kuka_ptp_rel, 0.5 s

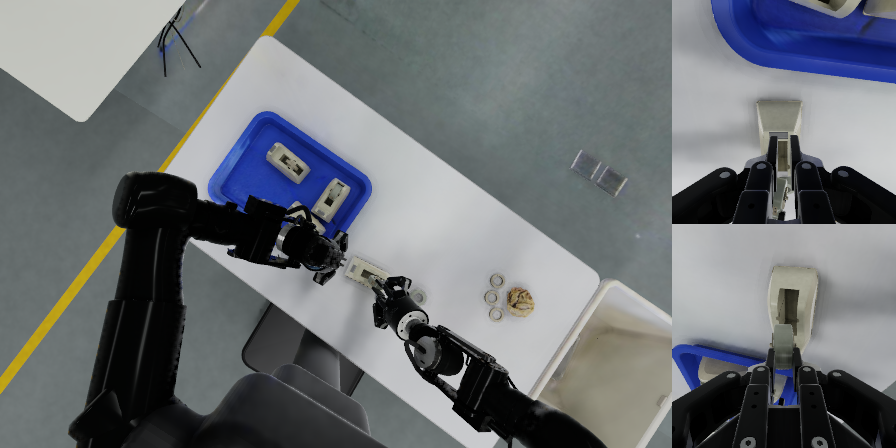R joints 76 -6 -40 87 66 -11 8, 264 -7 116, 12 45 -89, -98 -12 -19, 18. L joints -66 23 20 -89 120 -26 -8, 263 106 110, 4 -34 -94, 99 13 0, 12. Camera 306 148 1003, 3 2 -100, 56 -83 0

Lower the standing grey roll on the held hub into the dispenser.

R: PTP_REL {A1 -1.83, A2 -0.85, A3 1.98, A4 -0.48, A5 -2.36, A6 -1.56, A7 -0.77}
R: GRIP(0.0)
L: PTP_REL {A1 0.04, A2 0.05, A3 -0.05, A4 -0.02, A5 0.05, A6 0.03, A7 -0.02}
L: GRIP(11.0)
